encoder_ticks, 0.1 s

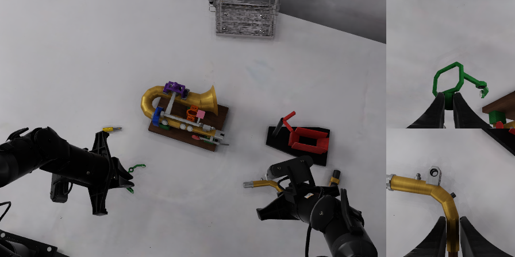R joints 12 98 -43 27 22 -45, 308 -172 49, 27 25 -93, 60 -80 -3, 11. L joints -13 84 -30 -55 38 -81, 220 149 81, 14 -51 -85, 91 40 -8, 8. Camera 91 -45 899, 32 12 -94, 34 -94 0
2189,3167,1557,2358,2302,1539,11,1904,3009,1709,1419,2484,1130,8

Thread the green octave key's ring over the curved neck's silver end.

2260,3142,1530,2273,2323,1674,0,1842,3000,1654,1432,2490,1075,0
